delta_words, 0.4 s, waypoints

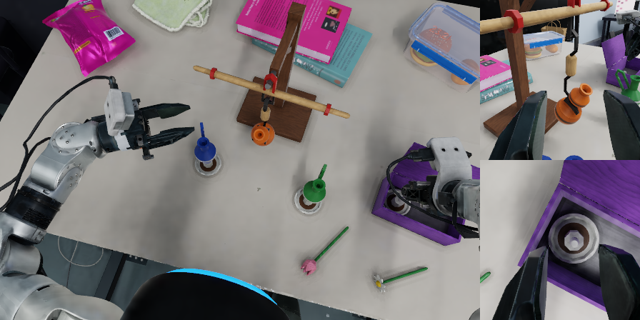R 312 596 179, -8 92 38, 100 7 2, 29. L -87 492 265, 97 -1 25, 25 1 -97, 34. Camera 693, 0 93 37, 100 0 0

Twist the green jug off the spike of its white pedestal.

R left 72 up 72 near 3 tipaway 12 ccw 5 tipleft 3 open 14 L right 0
